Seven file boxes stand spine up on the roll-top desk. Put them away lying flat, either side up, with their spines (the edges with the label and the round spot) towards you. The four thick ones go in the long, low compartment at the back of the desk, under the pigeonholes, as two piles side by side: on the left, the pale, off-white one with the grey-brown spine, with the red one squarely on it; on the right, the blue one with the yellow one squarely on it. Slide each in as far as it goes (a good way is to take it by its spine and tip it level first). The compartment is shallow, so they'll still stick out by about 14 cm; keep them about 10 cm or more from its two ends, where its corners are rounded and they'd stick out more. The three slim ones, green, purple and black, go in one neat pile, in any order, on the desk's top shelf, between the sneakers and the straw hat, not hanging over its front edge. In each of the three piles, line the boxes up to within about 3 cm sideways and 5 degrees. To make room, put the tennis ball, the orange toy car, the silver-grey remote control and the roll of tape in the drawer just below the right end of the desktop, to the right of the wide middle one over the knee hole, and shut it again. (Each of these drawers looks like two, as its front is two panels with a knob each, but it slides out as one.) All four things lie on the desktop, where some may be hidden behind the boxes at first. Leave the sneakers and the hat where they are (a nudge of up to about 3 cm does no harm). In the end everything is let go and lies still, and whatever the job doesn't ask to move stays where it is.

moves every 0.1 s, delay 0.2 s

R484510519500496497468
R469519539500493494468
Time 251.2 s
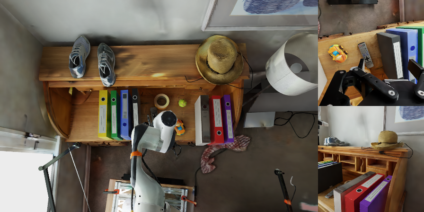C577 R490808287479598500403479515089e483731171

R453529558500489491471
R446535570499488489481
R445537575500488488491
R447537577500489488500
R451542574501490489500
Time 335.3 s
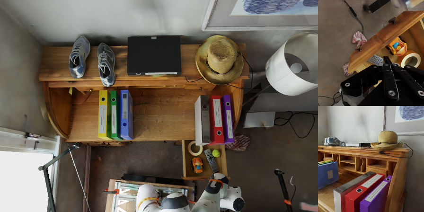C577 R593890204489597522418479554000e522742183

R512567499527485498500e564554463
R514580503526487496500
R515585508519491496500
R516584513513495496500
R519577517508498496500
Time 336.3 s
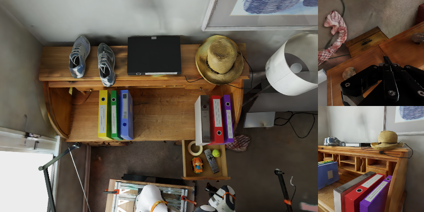C577 R591934203479585548411463527000e552773168

R516503504502501495500
R514503504502501495500
R510504503502500496500
R506504502
R503504500
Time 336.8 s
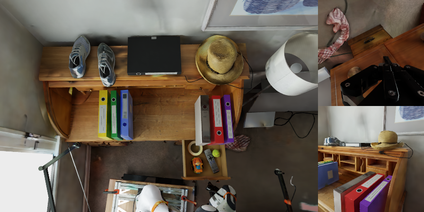C577 R594935204482585550410466527000e553776168

R501502500
hold
hold
hold
hold
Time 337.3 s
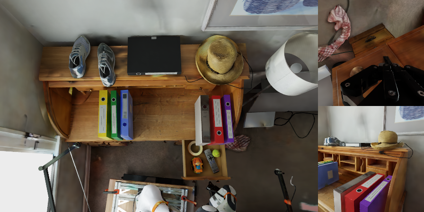C577 R595936204483585550410466526000e554777167

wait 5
R499499505
R499499511
R499499521502499499500
R498499528504499498500
R497501537506498496500
R496502544509497495500
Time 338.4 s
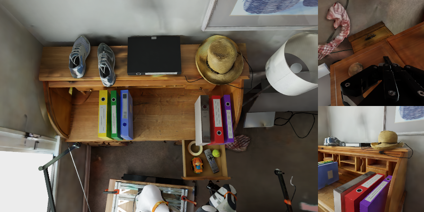C577 R596935209484584552409467525000e554778167

R495502559513496493500
R495501571516495492500
R494501583519494491500
R494500590521493490500
R496501595522493490500
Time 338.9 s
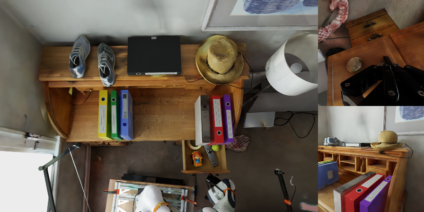C577 R596935226489578562405474517000e556783164

R497502597523493490500
R498503597523493489500
R499503598523493489500
R499503587519495492500
R500504578514497495500
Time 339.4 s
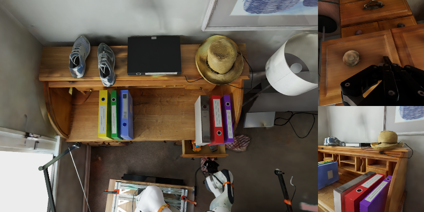C577 R594934260491560579401486500000e559799161

R500504561508499497500
R501505550504500498500
R501505540
R501505533
R501505524
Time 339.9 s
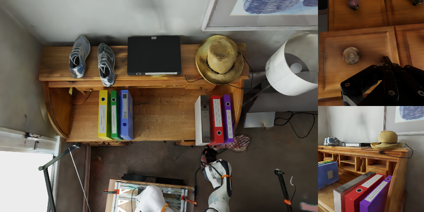C577 R593934277492553585401490498000e561810163

R500505517
R500505513
R499504511
R499504510
R498504510
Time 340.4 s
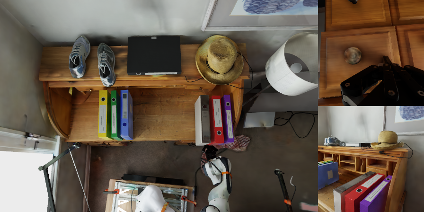C577 R594934281493553585401490498000e562812166

R498504510
R498504508
R498503506
R498502504
R497501504
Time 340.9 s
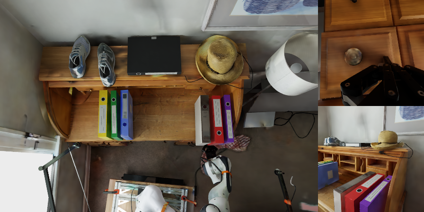C577 R594935282493553585400490498000e562813167

R497501504
R497501504
R497501504
R497501504
R497500504
R497500504
R497500504
R497500504
R497496483
R497493462500498501500
R487483437492496505500
R476472414485493509500
R452458408473490513500
R432448410464488516500
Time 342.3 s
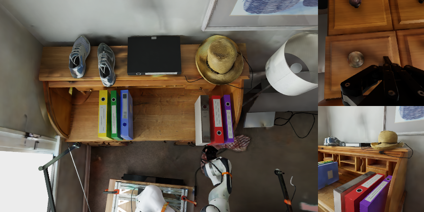C577 R594935275492555583401489498000e561805168

R412444420456488516540
R401443427452488514540
R398444434452491510540
R397444437454494506540
R397446442457497502540
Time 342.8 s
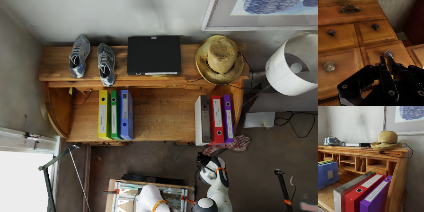C577 R569922257471580552405471492022e549771182

R398449445460499499535
R402451458464500495526
R407451470468501493517
R419449491473501490507
R430446507478502490500
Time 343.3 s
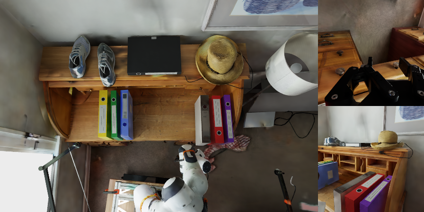C577 R531907252468594511405468497067e519744204

R444443522483502489500
R456443531486503489500
R465442536489504489500
R471442541491504489500
R474442542492505489500
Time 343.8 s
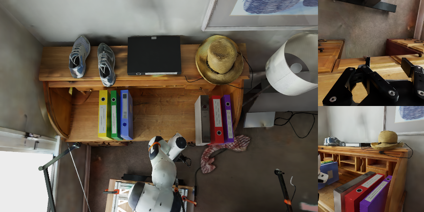C577 R503887270478597495403477496067e492735204

R475442542494505490500
R474442541495505490500
R473442540496504490500
R471442537497504490500
R469442536498504490500
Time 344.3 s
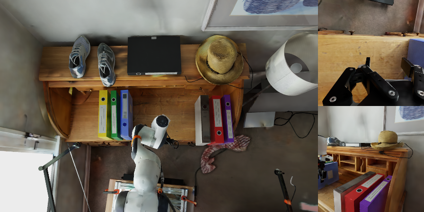C577 R482862296486599495401486493067e480733200

R466444532499505490500
R464446531499505490500
R459450528500505491500
R455455527500505492500
R450467526499505493500
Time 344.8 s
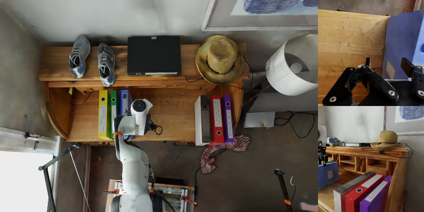C577 R460841311492600500401492490067e478733201

R447478527498505493500
R469513520496506494500
R492544514495507495500e521517547
R515548508494508496500e515513535
R526538506496508496500
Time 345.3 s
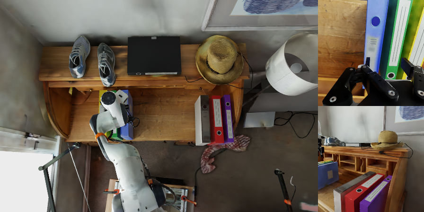C577 R433832319496600504401496487067e479735208

R529521506498507495500
R530509505500507494500
R529504504500506493500
R529504502500506493500
R525504500500505494500
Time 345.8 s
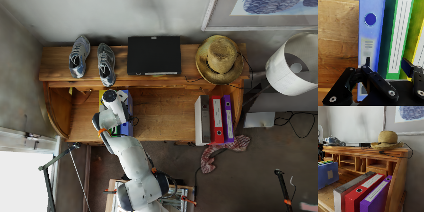C577 R433841321495600500401495489067e482738216

R518503498499504496500
R511503495499502497500
R505502494
R502501495
R501500496
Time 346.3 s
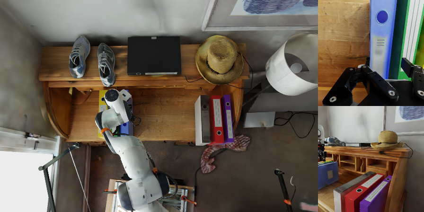C577 R439842322499600501400499494067e482738216

R501499497
R500499497
R500499498
hold
hold
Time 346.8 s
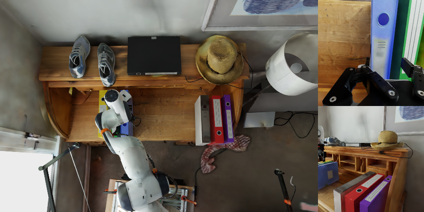C577 R439842321500600500400500494067e482738215

hold
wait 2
R501513501
R502525502
R502532503
R500536506
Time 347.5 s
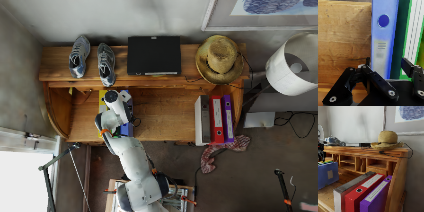C577 R440844319501600500400501493067e483738216

R498537508
R498537508
R497532509
R496527508
R495517508
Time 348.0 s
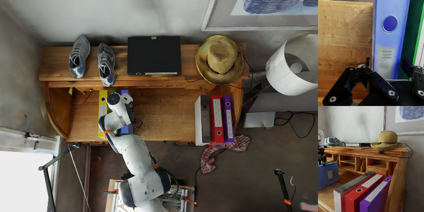C577 R441855319501600499400501493067e484740219

R495509508
R495504508502500501460
R496503508502500501460
R496503508502500501460
R496503508502500501460
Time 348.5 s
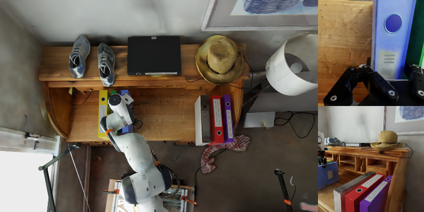C577 R441857319500600499400500493050e485741221

R496504508501500501460
R496504508501500501460
R496504508501500501460
R497504507
R497504506
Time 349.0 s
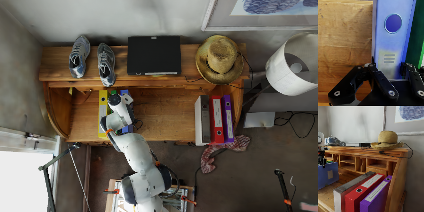C577 R441857320500600500400500493046e485741221

R498504504
R498504503
R498504502
R498503501
R499503500
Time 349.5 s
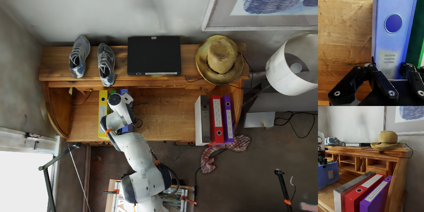C577 R440858321500600501400500493046e485742222

R499503499
R499503499
R499503498
R499503498
R499503498
R499503498
R499503498
R499503498
R499503498
R499503498
R508484489499502500490
R517464480
R537448462497512497490
R556435443496520494490
R567436431495530490490
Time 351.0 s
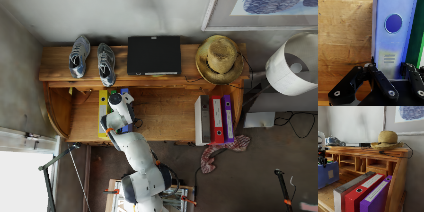C577 R442855321498600499400498498046e484740218

R568444424495536489490
R564457427495542489490
R558467431496545490490
R552475439496547491490
R547480445497548493490
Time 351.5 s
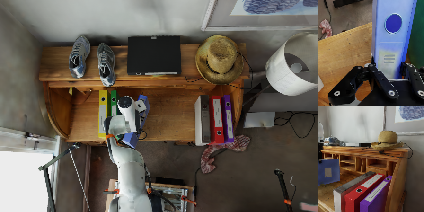C577 R464838303505600492409508540046e475733197

R541484451497548494490
R537487454497548495490
R532490458497548496490
R527493460496548497490e481503477
R521495463496548498490e483503481
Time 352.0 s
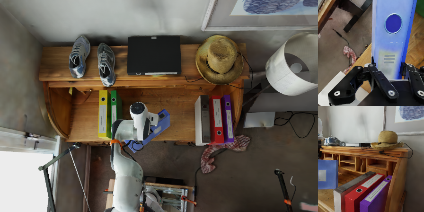C577 R481834290506599485448516584046e469732186

R516497465496548499490
R512499468495548501490
R509500469495548502490
R507501471495548503490
R505502472495548504490
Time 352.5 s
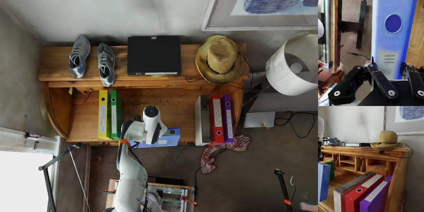C577 R489836282497598479504521598046e468732184

R504503474494548506490
R503503476494548507490
R502504478494547509490
R501504480495547510490
R501505483495547512490
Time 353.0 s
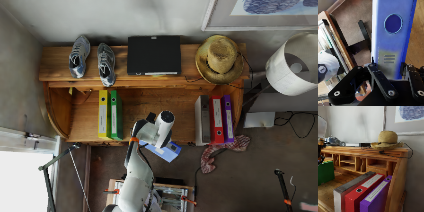C577 R494840277479596480556528578046e468732185

R502505485495547514490
R503506488497546515490
R504506492498545517490
R505508497500545518490
R507509501501545519490
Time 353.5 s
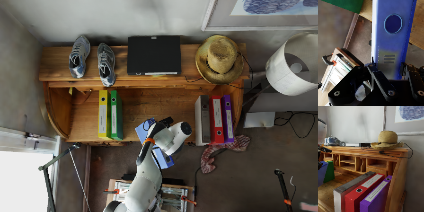C577 R497845273456589492583544534046e470732186

R508510505503544521490
R509510507505543522490
R511510511508543523490
R512510514510542523490
R513511518512542523490
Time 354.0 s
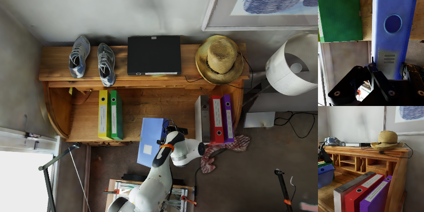C577 R501851274438575523575565491046e475731188

R513511521514541522490
R514513524516541521490
R515514526518540519490
R516516529519541517490
R516518532519541515490
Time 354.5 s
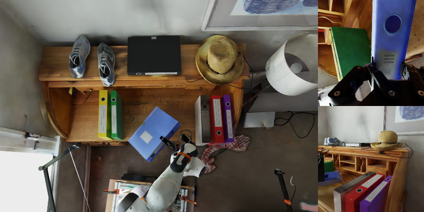C577 R504858282441551563540586468046e485732192

R516523538518542512490
R514527544517543510490
R513534554516539506490
R515540560513535502490
R520539556510524499490e556547560
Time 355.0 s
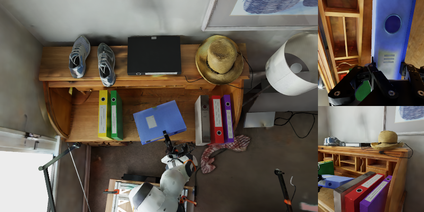C577 R507869295476528593505596472046e501738205

R526536553507516497490e548546550
R526521539506509495490
R525506526505507494490
R522492516505506494490
R519484511505505494490
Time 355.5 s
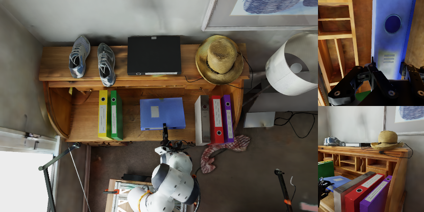C577 R508885308492525597497597475046e517750221

R516479509506504494490
R515479508506504494490
R513481506505503495490
R509485502503502496490
R505489500
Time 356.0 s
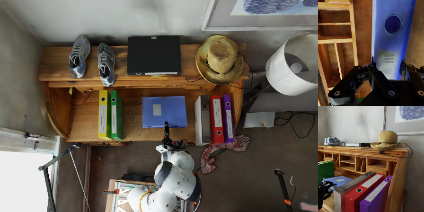C577 R512884311496521598500598478046e519752223

R502493498
R499497496
R498500495
R498502496
R499501498
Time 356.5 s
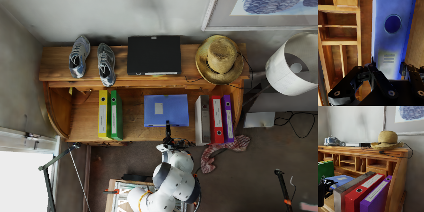C577 R513881311497520598502598480046e518751221

hold
hold
R498500502
R498500502
hold
hold
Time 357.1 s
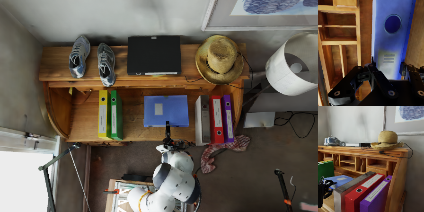C577 R513881311497520598502598480046e518751221

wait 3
R509509513
R518517525
R521523547
R520530564
R513534572
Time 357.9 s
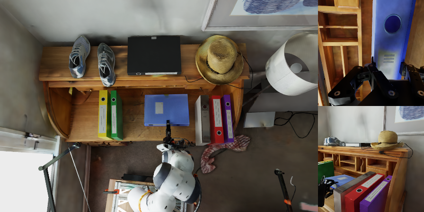C577 R516881315498518598502598482047e519753223

R505536576497499502490
R498534565497500502490
R496533553496500502490
R498529534496500502490e511530519
R500526519496500501490e512523511
